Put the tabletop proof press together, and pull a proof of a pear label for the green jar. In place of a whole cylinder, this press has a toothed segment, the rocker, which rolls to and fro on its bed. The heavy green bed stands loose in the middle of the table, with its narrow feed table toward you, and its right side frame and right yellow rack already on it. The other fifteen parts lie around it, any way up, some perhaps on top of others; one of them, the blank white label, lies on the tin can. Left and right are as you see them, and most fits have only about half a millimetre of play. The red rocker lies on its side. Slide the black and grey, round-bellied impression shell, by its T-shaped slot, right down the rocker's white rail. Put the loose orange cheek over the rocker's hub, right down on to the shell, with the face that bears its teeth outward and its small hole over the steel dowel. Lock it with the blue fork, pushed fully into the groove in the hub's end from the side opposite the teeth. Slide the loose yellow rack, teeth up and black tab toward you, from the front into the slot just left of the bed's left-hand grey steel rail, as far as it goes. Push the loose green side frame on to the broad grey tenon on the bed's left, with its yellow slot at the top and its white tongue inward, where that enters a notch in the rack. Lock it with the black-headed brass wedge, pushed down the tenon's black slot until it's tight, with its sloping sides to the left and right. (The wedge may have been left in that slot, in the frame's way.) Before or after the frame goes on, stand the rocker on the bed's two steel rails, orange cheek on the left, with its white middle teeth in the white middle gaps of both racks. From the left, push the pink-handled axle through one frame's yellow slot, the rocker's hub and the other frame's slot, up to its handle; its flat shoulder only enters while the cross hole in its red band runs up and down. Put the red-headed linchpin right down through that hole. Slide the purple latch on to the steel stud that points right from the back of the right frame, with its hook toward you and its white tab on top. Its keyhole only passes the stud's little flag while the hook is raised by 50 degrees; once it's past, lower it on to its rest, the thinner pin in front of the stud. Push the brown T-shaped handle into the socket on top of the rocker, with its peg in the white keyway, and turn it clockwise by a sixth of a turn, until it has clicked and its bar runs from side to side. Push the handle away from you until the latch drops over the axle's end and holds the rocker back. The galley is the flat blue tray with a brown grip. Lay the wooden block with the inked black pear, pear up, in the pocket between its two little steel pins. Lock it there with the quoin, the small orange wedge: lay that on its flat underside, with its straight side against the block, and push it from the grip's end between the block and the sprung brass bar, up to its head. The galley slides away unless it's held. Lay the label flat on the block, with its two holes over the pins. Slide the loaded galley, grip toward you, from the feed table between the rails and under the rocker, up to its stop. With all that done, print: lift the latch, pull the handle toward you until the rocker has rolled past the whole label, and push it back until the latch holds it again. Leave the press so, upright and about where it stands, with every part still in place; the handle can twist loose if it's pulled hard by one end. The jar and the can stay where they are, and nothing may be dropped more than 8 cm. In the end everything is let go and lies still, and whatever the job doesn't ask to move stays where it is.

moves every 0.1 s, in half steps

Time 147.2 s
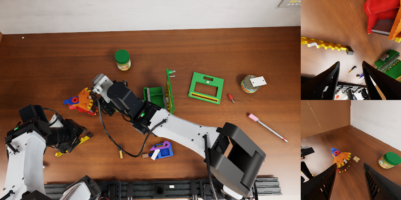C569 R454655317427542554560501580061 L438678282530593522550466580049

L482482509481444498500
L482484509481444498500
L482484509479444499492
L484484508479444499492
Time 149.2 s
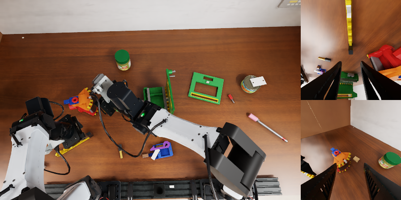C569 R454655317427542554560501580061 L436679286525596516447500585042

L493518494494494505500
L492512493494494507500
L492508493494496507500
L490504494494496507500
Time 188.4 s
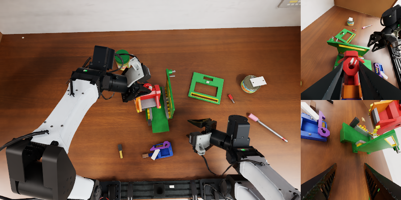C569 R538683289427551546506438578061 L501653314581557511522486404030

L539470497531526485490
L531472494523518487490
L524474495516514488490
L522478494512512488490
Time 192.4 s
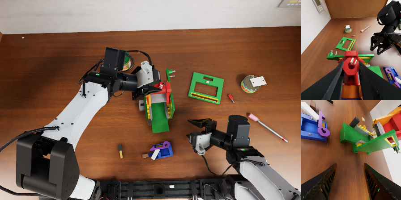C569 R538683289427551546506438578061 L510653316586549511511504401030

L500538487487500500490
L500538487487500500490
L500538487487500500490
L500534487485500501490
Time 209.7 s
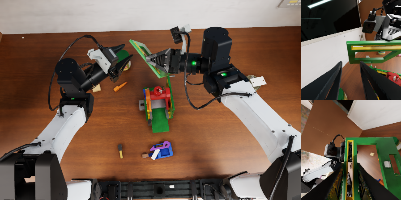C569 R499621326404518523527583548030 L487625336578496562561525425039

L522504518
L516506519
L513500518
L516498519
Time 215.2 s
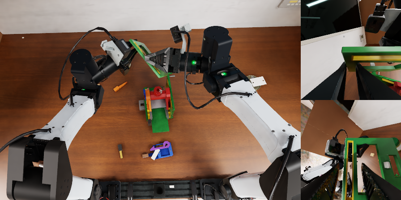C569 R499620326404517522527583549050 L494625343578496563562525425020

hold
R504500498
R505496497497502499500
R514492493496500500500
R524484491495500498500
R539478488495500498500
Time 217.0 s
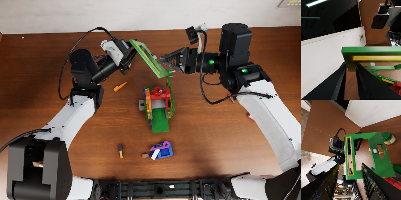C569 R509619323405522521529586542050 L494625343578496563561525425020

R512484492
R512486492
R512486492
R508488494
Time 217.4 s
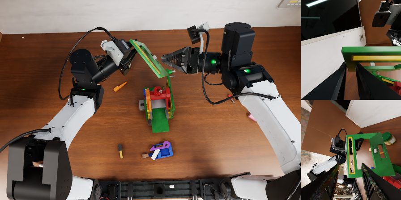C569 R511617323405522521529586542050 L494625343578496563561525425020

R505494496
hold
hold
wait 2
L498502496496504502490
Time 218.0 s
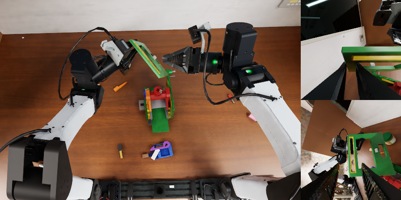C569 R511617322405521521528586543050 L494625343578497563561524425020

L496502495494506505490
L490498489489512510490
L490484483493516512490
L488468475496522515490
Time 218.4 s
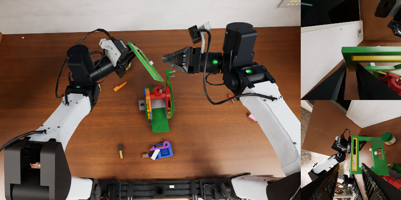C569 R511617322405521521528586542050 L491631342580510559557516419020

L488460470497528517490
L490460469500530518490
L490462469504530518490
L493464470506530517490
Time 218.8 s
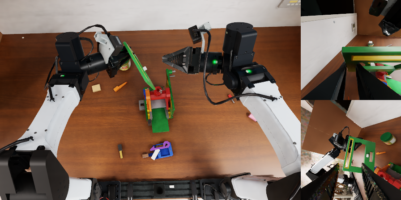C569 R511617322405521521528586542050 L487629337585524547546509412020

L494468474505530515490
L493476481506528513490
L494490487504528514490
L491510491500526513490
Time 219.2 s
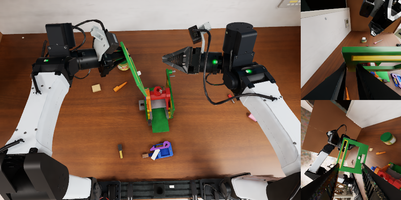C569 R511617322405521521528586542050 L485626332587535535535505407020

L492516493502526513490
L493536494502524510490
L494556496503522507490
L496578497502520504490
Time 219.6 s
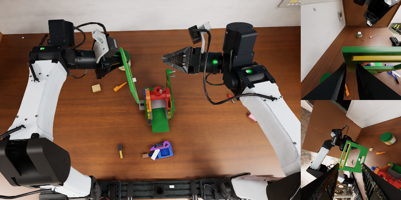C569 R511617322405521521528586542050 L482632330587542525526505404020

L497588499499516503490
L499596494496514502490
L498608487489512501490
L498616487487512502490
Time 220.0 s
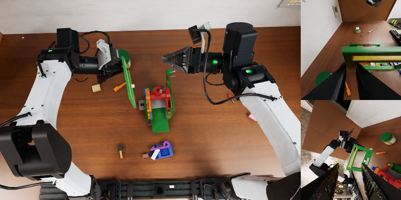C569 R511617322405521521528586542050 L481643329587545520520506402020

L497616488488510503490
L499588489489508501490
L501586488489508501490
L500592487489508501490
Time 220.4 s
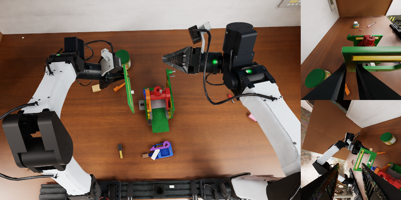C569 R511617322405521521528586542050 L480655329586548517516505401020

L499606485487508500490
L501588484486506498490
L506578484487506500490
L511568486488506499490
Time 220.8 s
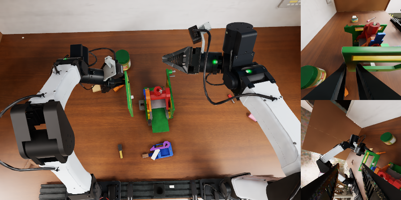C569 R511617322405521521528586542050 L479665329585550514514504401020

L515570484488506497490
L517570481486504498490
L517554479485504496490
L521544479487504495490
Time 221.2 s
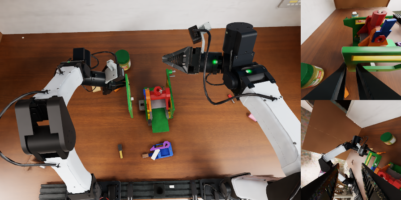C569 R511617322405521521528586542050 L479671329585551514513504401020

L526542481487504495490
L530542479487504495490
L531544477482504495490
L526542476482502495490
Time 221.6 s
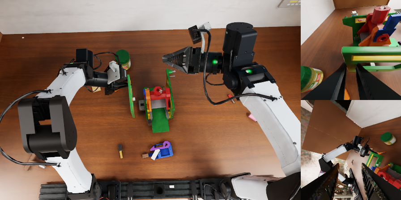C569 R511617322405521521528586542050 L481673330585551514512506401020

L527540478482502495490
L530536479482502495490
L527534478481502493490
L522532476481502493490
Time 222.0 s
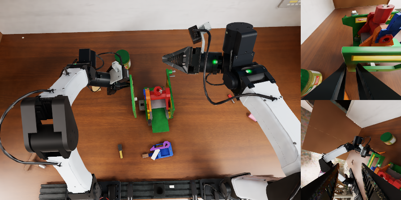C569 R511617322405521521528586542050 L483674330585552513512506401020

L518532476481502493490
L518532476482502495490
L518530476482502495490
L516530477482502495490
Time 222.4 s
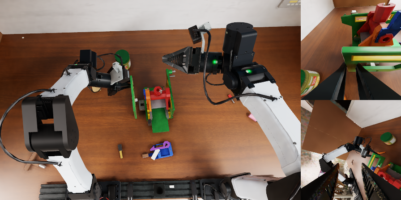C569 R511617322405521521528586542050 L483676329585552512512503401020

L513524481487502495490
L509512487491502495490
L506500493
L505496497
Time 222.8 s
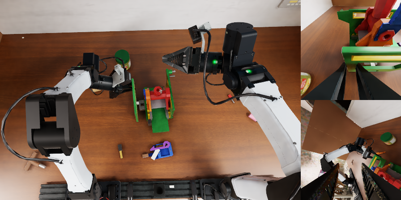C569 R511617322405521521528586542050 L484678327585551509512498401020

L502496499
hold
hold
hold
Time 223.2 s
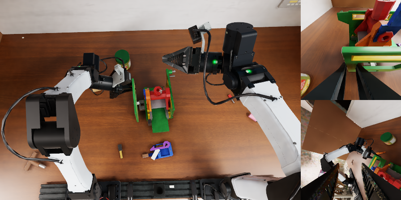C569 R511617322405521521528586542050 L485678327586550509511498401020

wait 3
L501500502
L504502500
L506504499
L507506497
L505506497
L503508496
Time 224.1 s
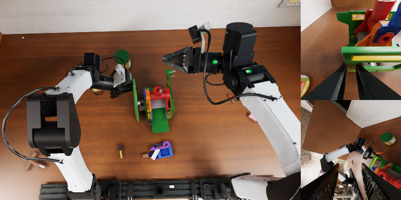C569 R511617322405521521528586542050 L486678327586550508511498401020

L502508495
L502508495
L502508495
L502506495
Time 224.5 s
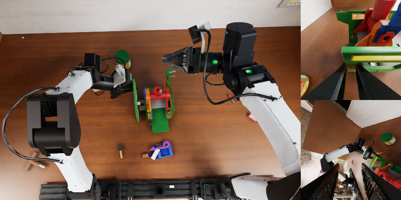C569 R511617322405521521528586542050 L486678327586550508511498401020

L500504496
hold
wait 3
L501498502
L504498503
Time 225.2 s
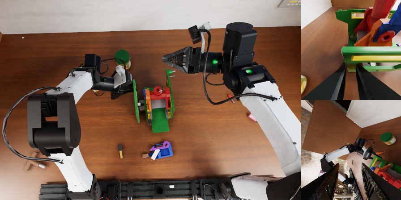C569 R511617322405521521528586542050 L486679326586550508511497401020

L504498505
L506498504
L509498505
L511500504
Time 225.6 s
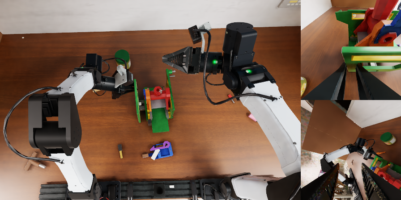C569 R511617322405521521528586542050 L487679327586550508511498401020

L511500504
L510500502
L510500502
L512500503
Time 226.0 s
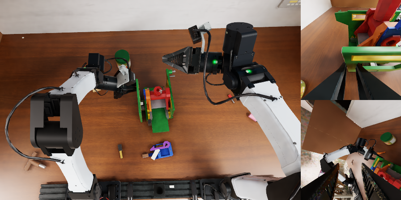C569 R511617322405521521528586542050 L489679327586550508511497401020

L510500502
L510498502
L505500502
L501498502
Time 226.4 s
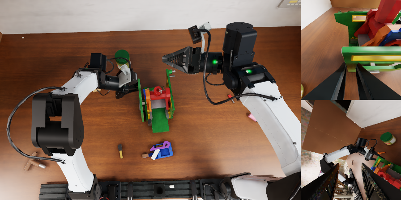C569 R511617322405521521528586542050 L491679327586550508511497401020

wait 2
L503500501
L507500501
L512500501
L516500501
L519500502
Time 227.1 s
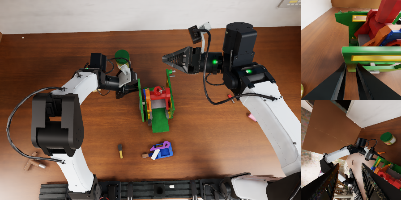C569 R511617322405521521528586542050 L491679327586550509512497401020

L523500502
L521500501
L518500500
L517500499
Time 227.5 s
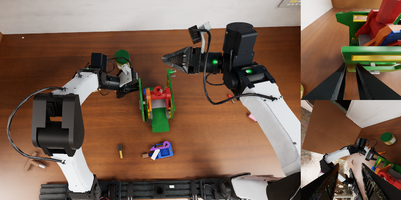C569 R511617322405521521528586542050 L491679328586550509512497401020

L517500499
L515500499
L515500499
L517500499
L515500499
L515500499
L515500499
L515500499
L515500499
L517500499
L515500499
L515500499
L513500500500502500509
L512500501
L516500501
L516500501
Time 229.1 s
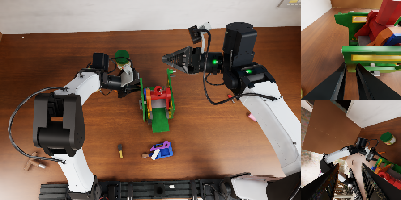C569 R511617322405521521528586542050 L493679328586550509511498401020

L512500503
L512500501
L512500503
L514500502
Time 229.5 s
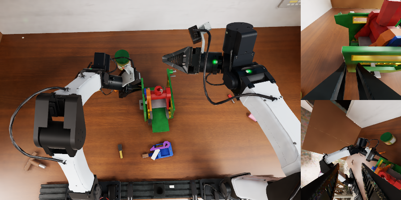C569 R511617322405521521528586542050 L494679328586550509512497401021

L512500501
L507500501
L507500501
L507500501
L507500501
L507500501
L507500501
L507500501
L507500501
L506500499
L506500499
L504500500
L504500500
L504500500
L504500500
L504500500
L504500500
L504500500
L504500500
L504500500
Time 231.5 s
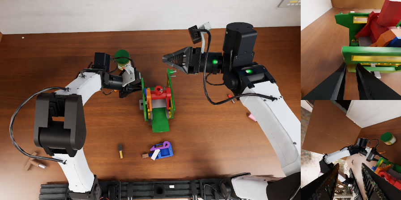C569 R511617322405521521528586542050 L494679328586550509512497401021

L504500500502502499520
L504500500502502499520
L496500500500500500510
L495502494
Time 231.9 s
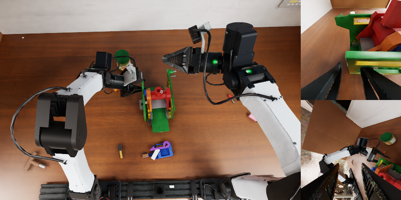C569 R511617322405521521528586542050 L495679329586550510511500401039

L496502495
L496502495
L494498496
L492496497
L484488499502500499500
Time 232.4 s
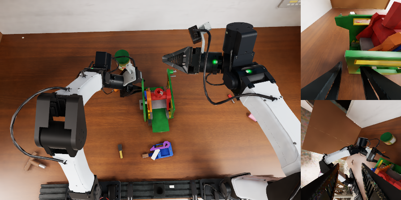C569 R511617322405521521528586542050 L495678328586549508511498401039

L476482500506500499500
L462474500511500499500
L454464506519500502500
L444460509518492505500
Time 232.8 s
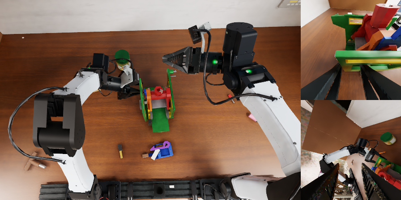C569 R511617322405521521528586542050 L492678325587548505510493401040

L444454504516488510500
L453456494508482516500
L456466481497476521500
L459482475486468527500
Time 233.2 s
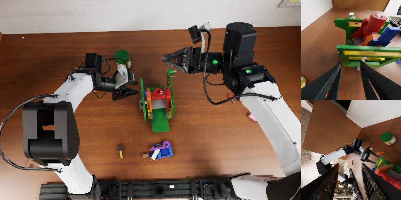C569 R511617322405521521528586542050 L488673322585552510515493401040

L459492473479464530500
L460494472473460533500
L462496471472460533500
L460496472472458533500
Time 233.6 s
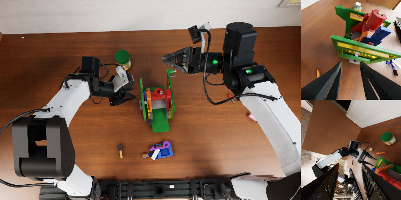C569 R511617322405521521528586542050 L485672316576564513532480407040

L464498471472458533500
L464498471473458533500
L464498471474458534500
L462498471474458534500
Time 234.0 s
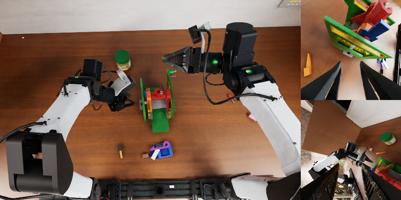C569 R511617322405521521528586542050 L483672310565575510550468419040

L462498471474458534500
L459498470476458533500
L460498472477458535500
L460496472479458534500
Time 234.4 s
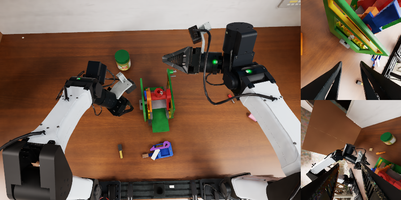C569 R511617322405521521528586542050 L481672303553585504566462435040

L461494474479458534500
L460492477480458534500
L460488481481460535500
L462484485484460536500
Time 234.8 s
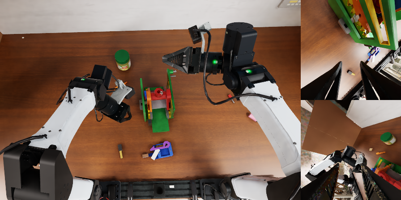C569 R511617322405521521528586542050 L479674294540591492581461455040

L463480493488460535500
L464480495489460534500
L463482493488460535500
L465488492488462535500
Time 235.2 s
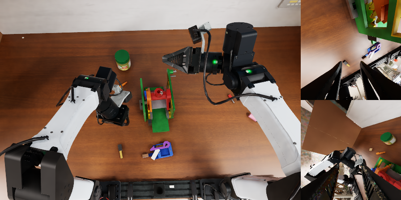C569 R511617322405521521528586542050 L477673288529594483591467476040

L465494492488462535500
L464506490485462534500
L464514488481462535500
L465522488480462536500
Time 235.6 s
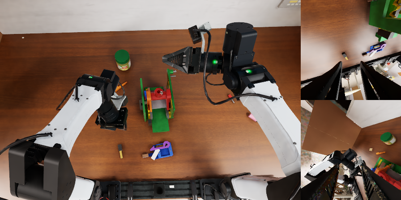C569 R511617322405521521528586542050 L475674283521594472597477496040

L466526485480464536500
L467532482483466535500
L468534480486470531500
L470532479489478527500
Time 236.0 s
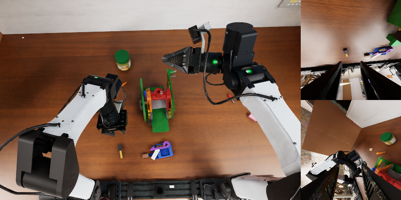C569 R511617322405521521528586542050 L474678279515591462598489514040

L473532484493484523500
L475530490496490520500
L476528491500492518500
L477528493501494515500
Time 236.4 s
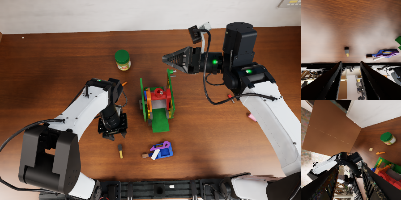C569 R511617322405521521528586542050 L473682276514590458598494520040

L477524498502496514500
L478522500502498514500
L479524499504500514500
L479526497506500513500
